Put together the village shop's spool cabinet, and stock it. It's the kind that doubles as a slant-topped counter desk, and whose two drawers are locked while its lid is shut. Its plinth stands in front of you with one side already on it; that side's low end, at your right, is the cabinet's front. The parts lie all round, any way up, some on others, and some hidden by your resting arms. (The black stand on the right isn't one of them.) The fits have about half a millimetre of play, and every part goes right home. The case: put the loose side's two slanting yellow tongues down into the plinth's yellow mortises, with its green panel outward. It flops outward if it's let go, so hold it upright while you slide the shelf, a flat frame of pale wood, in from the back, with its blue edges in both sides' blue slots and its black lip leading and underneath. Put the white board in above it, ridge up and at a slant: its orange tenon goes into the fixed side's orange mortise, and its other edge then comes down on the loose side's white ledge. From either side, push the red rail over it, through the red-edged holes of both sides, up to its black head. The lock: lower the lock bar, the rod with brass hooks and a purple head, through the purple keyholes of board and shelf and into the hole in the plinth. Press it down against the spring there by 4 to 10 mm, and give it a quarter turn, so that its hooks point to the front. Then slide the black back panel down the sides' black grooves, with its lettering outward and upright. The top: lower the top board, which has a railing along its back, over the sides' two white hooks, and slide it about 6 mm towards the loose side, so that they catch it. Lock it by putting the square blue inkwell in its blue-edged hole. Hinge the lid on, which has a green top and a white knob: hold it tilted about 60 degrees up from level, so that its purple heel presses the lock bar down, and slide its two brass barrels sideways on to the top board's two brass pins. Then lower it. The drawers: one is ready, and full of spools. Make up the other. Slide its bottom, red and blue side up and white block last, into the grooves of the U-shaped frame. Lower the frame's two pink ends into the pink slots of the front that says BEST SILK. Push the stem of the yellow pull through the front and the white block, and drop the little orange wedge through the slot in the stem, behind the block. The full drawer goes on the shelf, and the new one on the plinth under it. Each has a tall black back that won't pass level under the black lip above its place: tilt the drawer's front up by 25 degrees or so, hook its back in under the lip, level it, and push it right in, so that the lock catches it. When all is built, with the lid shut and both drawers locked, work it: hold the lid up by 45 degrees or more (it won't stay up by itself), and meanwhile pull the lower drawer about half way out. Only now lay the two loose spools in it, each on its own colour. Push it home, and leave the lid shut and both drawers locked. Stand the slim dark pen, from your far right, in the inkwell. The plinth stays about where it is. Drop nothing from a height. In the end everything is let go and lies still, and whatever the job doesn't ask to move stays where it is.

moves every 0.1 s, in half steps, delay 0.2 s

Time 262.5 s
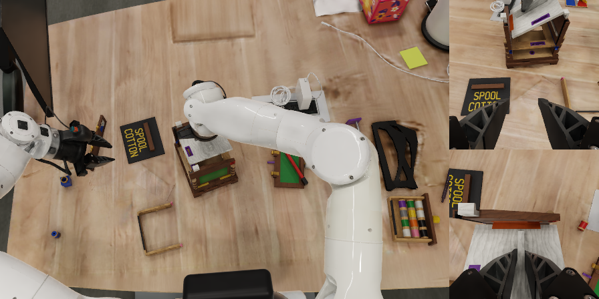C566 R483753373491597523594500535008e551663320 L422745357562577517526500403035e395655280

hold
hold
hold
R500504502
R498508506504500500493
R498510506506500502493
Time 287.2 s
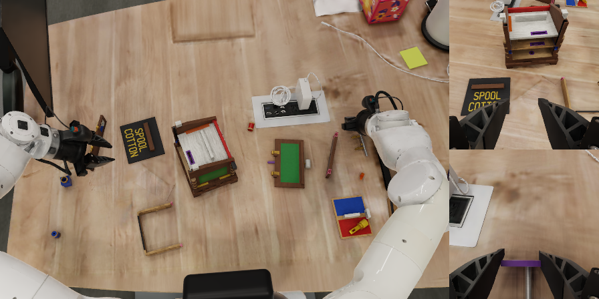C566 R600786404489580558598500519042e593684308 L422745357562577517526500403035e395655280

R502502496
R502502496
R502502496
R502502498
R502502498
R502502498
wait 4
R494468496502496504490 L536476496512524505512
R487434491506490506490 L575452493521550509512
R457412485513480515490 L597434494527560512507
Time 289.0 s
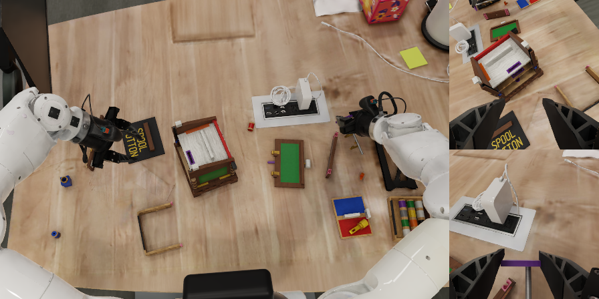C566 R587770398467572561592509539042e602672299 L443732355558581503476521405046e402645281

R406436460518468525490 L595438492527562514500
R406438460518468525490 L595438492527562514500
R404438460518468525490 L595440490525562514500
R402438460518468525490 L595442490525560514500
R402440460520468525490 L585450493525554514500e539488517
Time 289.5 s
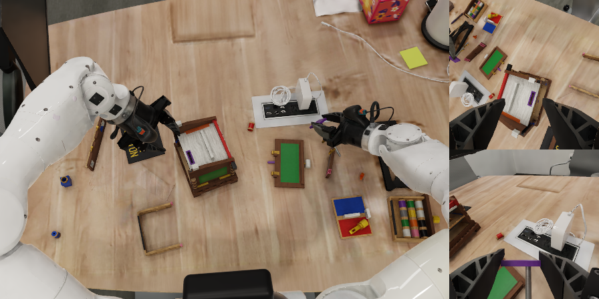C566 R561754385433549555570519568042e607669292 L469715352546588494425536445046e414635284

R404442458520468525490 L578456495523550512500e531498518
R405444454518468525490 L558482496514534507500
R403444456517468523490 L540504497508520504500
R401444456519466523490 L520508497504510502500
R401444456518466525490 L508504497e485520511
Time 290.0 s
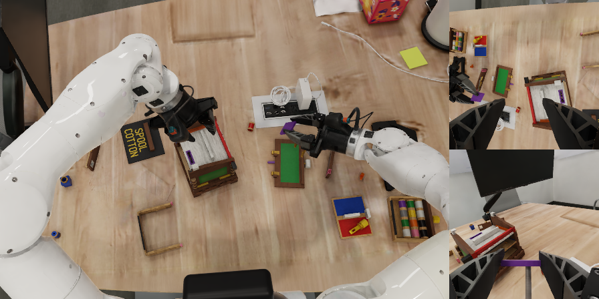C566 R537740374411524538543518588042e607671292 L487705351535593494407534486046e423633288

R403446456516466525490 Le479524513
R403446456518466525490
R404444458519468523490
R405446456519468523490e451506547
R412448460517470523490e449506547 Le485518509
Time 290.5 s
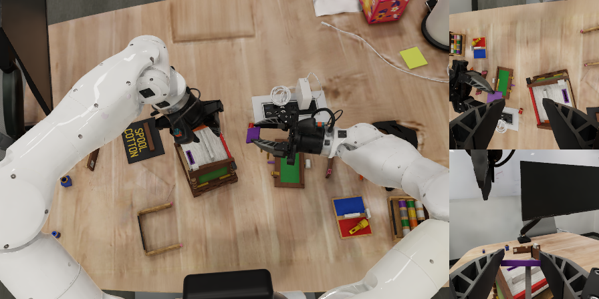C566 R513727362401500511511508599042e601674300 L489706351535594494406534490046e421635290

R418458463515472519490 Le483522509
R442466474511480515490
R457474483507486510490
R478484495506494506490
R490490499
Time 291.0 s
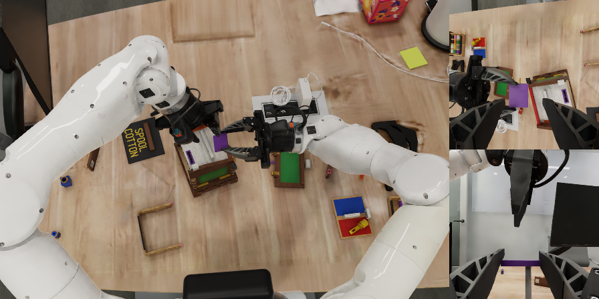C566 R495717353402485487487497599042e591676309 L489706351535594494406534490046e419638291

R500492502
R500492502
R500492502
R500492502
R498492502
R498494502
R500496502
R500496502
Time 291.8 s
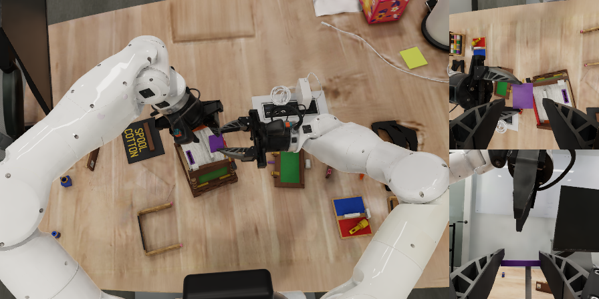C566 R493716352403483485486495599042e590677310 L489706351535594494406534490046e419638291

R500496502
R498496502
R498496502
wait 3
L512524497
L522548493498500498500
L525556488
L523550489
L518538493
L512528495
L508514497498500500460e497514510
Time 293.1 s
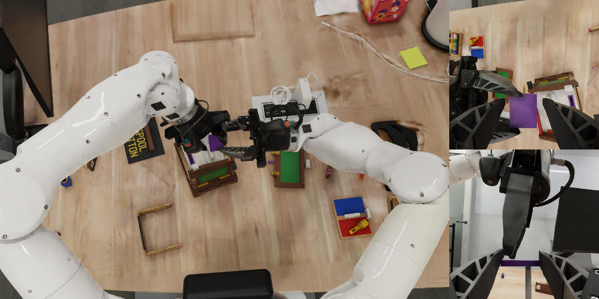C566 R493715352403483485486494599042e590677310 L493716349535593493407535489046e419641294

L504506498498500500460e496512506
L502502500500500500467
L502502500500500500467
L500500500500500500467
hold
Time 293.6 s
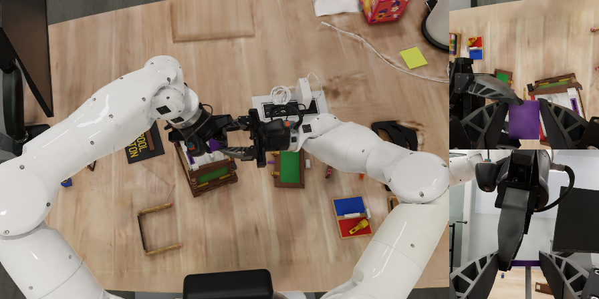C566 R493715352403483485486494599042e590677310 L494719349535593493407534489034e419643295

hold
hold
hold
R500500500500500500514
R500500500500500500511
R500500500500500500509
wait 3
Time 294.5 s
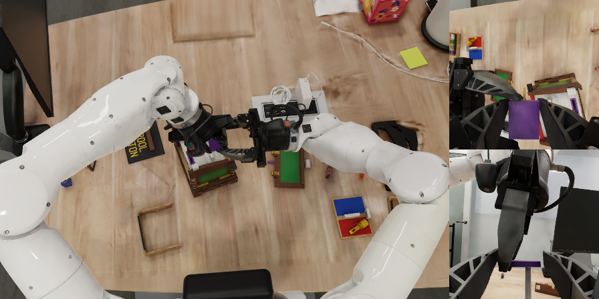C566 R493715352403483485486494599052e590677310 L494719349535593493407534489034e419643295

R530506504
R560512508
R567516514
R555514514
R530508508
R512504505
hold
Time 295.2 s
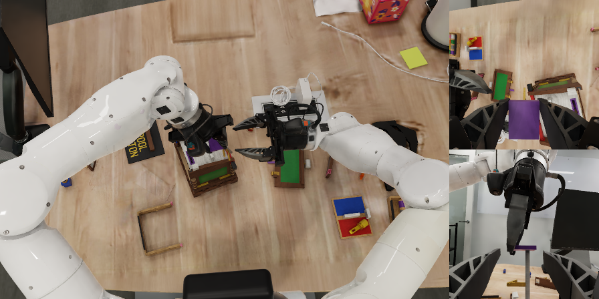C566 R503717353403483484485494599052e594679307 L494719349535593493407534489034e419643295

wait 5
R546522509497506478500 L475506514495492512490
R589546518497512454500 L448510527491484521490
R615550525500518444500 L427514541488476531490
R613544525500516444500 L419516547486474535490
R613542525499516446500 L435528538486476533490
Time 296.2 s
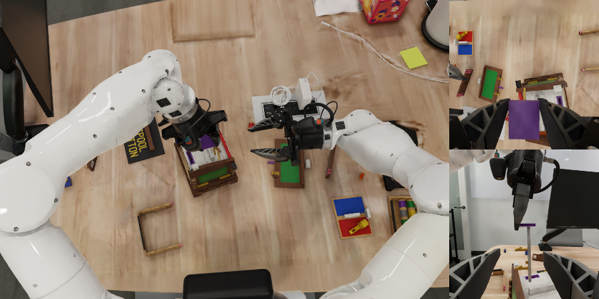C566 R516725356401504490490499600052e598674303 L487720352526596490405524480034e423643297

R611544525499516446500 L456540527488480527490
R613546525500516444500 L479542513493490516490
R615544525500516444500 L494538504498496506490e530498508
R607540523499514448500 L500522500e524488502
R595536520499512454500 L498504500
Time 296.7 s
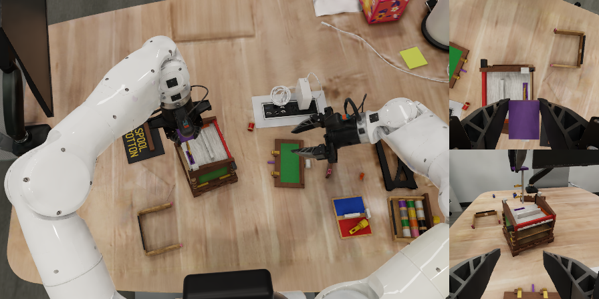C566 R545738362414552503505503600052e603661294 L474728359507598484407501464034e432645302

R571528517500508464500
R551520511500506474500
R526510506501502488500
R510502503
hold
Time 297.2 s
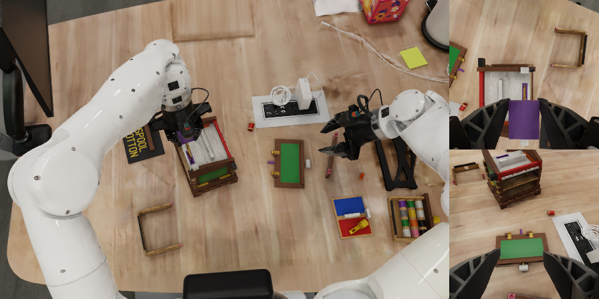C566 R563746366435576509514501599052e601655293 L474729359507598484407500464034e434644302

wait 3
L500504500
L500508500
L500510500
L500512498
L500508498e510496501
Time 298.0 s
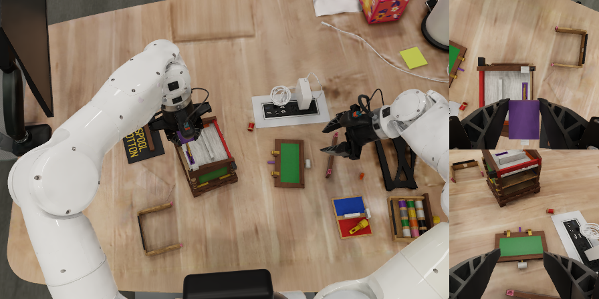C566 R564746366436576509514500599052e601655293 L474730359507598484407500464034e434644302

L500504498e510494499
hold
hold
hold
hold
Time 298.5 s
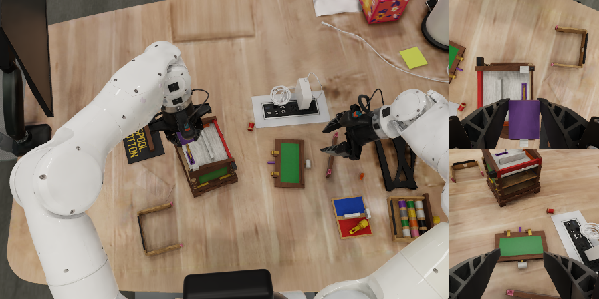C566 R564746366436576509514500599052e601655293 L474731359506598484407500463034e435643302

L502504498
L500508498
L498512498
L498514498
L500516498
L500516498
L500512498
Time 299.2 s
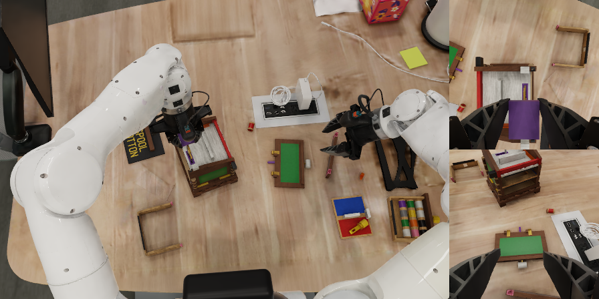C566 R564746366436576509514500599052e601655293 L474733359507598484407500464034e435644302

L498506498
L498502500
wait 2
L500510500
L500520500
L500526500500500502490
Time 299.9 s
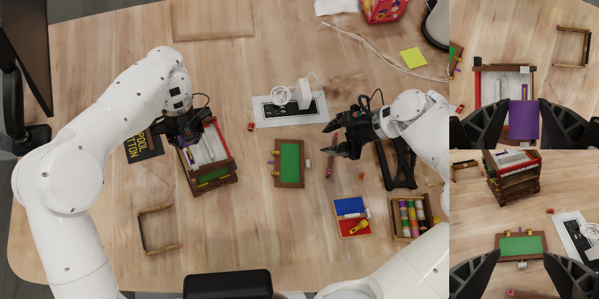C566 R564746366436576509514500599052e601655293 L474735359507598484407500464034e435644303

L500526498
L500526498
L500526498
L500526498
L500524498
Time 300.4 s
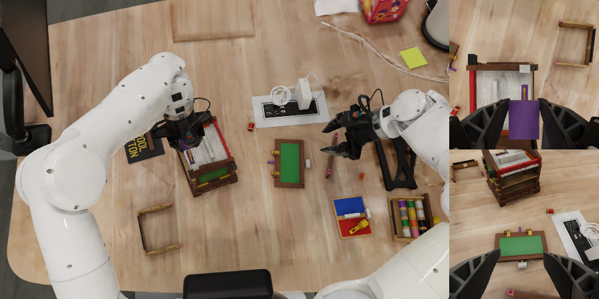C566 R564746366436576509514500599052e601655293 L474740359506599484407500464034e436646304

L500514498
L500506498
hold
hold
L500512500
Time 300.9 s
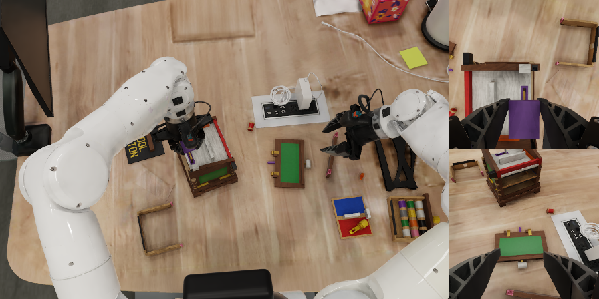C566 R564746366436576509514500599052e601655293 L474743359506599484407500464034e436648305

L500520500
L498524498
L498524498
L500526498
L500526498
L500524500502500502490
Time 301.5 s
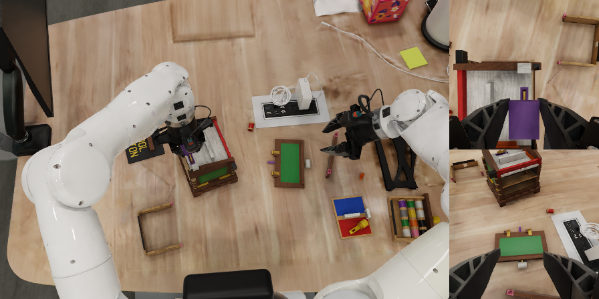C566 R564746366436576509514500599052e601655293 L474748359506599484407500464034e436650306

L500522500
L500512498
L498504500
hold
hold
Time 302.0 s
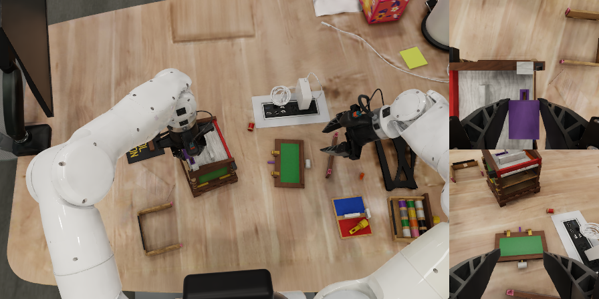C566 R564746366436576509514500599052e601655293 L474753359505599485407499464034e437652307

L498504500
L498508500
L498510500
L498510502
L498508500
L498504500
hold
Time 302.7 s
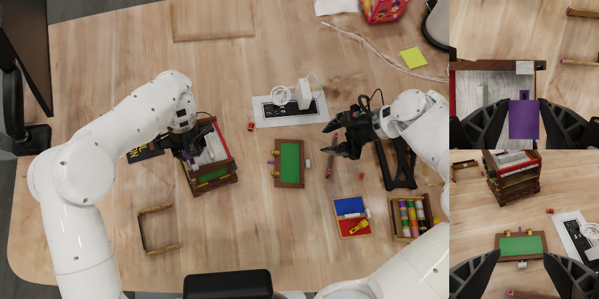C566 R564746366436576509514500599052e601655293 L474755359505599485407499464034e437652308

hold
L502502504500470500490
L508502506502440500490
L507498508500432500490
L505496510500432500490
L505498510500432500490
